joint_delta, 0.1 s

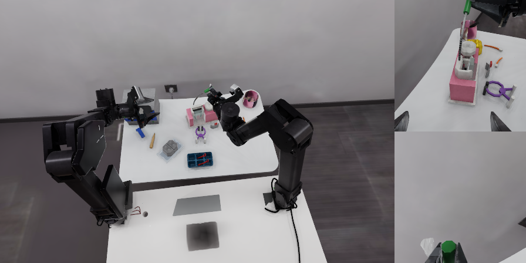R joints 34 110 41 69 21 61, 440 -91 220, 98 21 -4, 6 -47 -88, 11. L joints 1 100 55 -1 61 45, 389 152 206, 31 -88 -35, -94 -33 0, 67. Camera -115 12 931, 46 -3 -89, -10 -100 -2

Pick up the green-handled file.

R498483478496446512489 L488482505446481473462
